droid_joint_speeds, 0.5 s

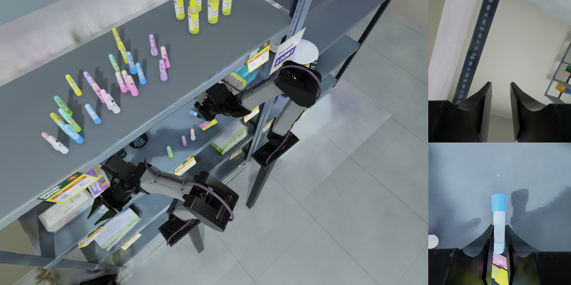R joints 28 83 26 22 3 -1, 316 -73 47, 75 35 -56, 44 -90 4, 13. L joints 25 58 29 -24 -45 109, 152 459 151, 9 82 -56, -91 -16 -38, 24. Camera -228 296 967, 37 -31 -87, -64 -77 0

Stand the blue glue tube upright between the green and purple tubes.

[0.18, 0.04, 0.23, -0.33, 0.08, -0.51, 1.00, 0.00, 0.00, 0.00, 0.00, 0.00, 0.00, 0.74]
